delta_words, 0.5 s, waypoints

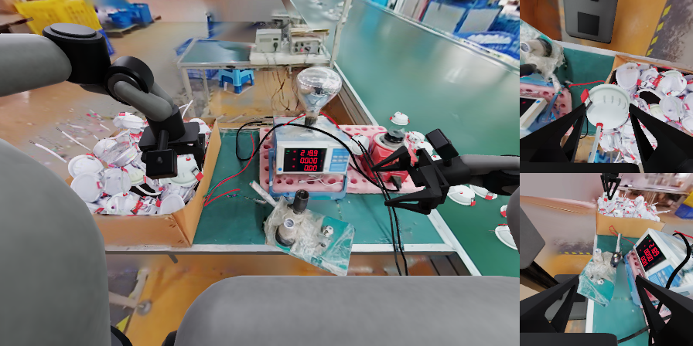R 265 343 299, -91 40 7, 5 -7 100, 89. L -167 318 326, 1 100 -1, -99 1 -15, 68. Base. Camera 556, 0 72 70, 100 0 0

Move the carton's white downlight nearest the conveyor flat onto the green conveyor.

R left 10 down 3 away 4 cw 7 tipleft 5 L right 73 down 3 away 5 cw 7 close 23 B500500500
